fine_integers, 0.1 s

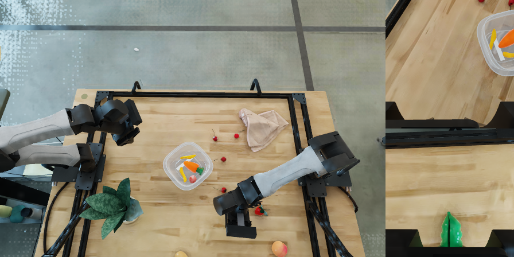R -173 -132 40, -44 6 -90, 5 100 3, 27. L 90 280 140, 23 -45 -86, -89 -45 0, 45. Camera -279 6 1035, 42 2 -91, 3 -100 -1
-17330,-13197,4049,-618,-26832,-637,2745,8989,28029,13961,23841,-14630,6449,4482

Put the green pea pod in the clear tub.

-11821,-8979,9732,-3833,-26380,-1993,0,8965,28034,13975,23854,-14624,6431,4470
